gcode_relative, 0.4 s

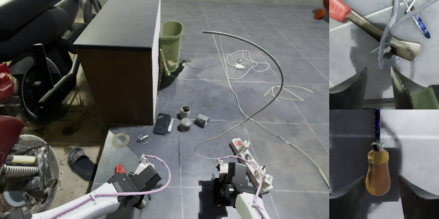R 179 -255 21, 34 2 -94, 1 -100 -2, 48. L 164 116 78, 41 8 -91, -32 -92 -23, 34. Camera -44 -3 821, 68 0 -74, 3 -100 3

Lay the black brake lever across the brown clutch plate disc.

T1 G91 G1 X0.4 Y0.3 Z-0.5 A0.3 B-0.2 C0.2 S48.4
T2 G91 G1 X0.0 Y-0.4 Z0.0 A0.0 B0.0 C-0.1 S33.8
